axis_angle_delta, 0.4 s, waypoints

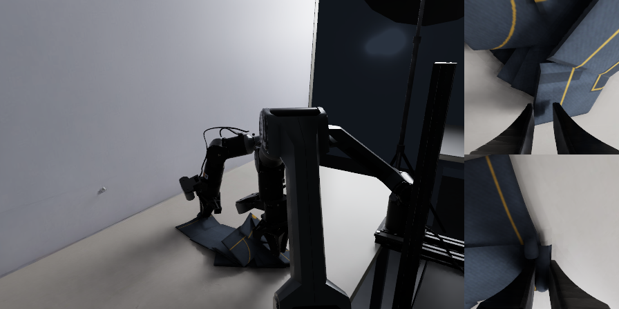R 514 -84 19, 26 -2 -96, 83 -51 24, 11. L 210 2 51, -10 2 -100, -9 -100 -1, 16. Camera -127 648 513, 56 -77 -30, -81 -59 0

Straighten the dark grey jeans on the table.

right position: -0.1 0.0 -0.2; rotation: -0.40 0.91 -0.14 0.2; gripper: 2.4
left gripper: 3.2
